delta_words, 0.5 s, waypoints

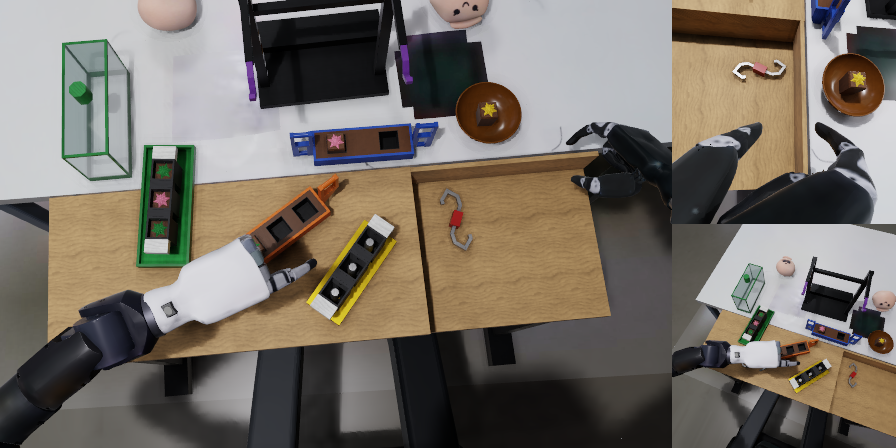R 340 881 300, -57 82 6, -9 -14 99, 45, tips -3 90 170, -5 152 186, -15 93 120, -33 96 122, -55 97 120. L -72 820 134, 44 81 39, 84 -52 13, 72, tips -2 95 161, -2 189 162, 8 104 106, 27 105 107, 46 109 109. Camera 1014, 0 97 23, 100 0 0

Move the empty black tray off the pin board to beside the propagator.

R right 64 up 37 near 71 tipnear 2 tipleft 2 open 7t500500500i500500500m500500500 L right 37 down 40 away 2 tipaway 21 cw 10 tipleft 7 open 7t500501500i500499500
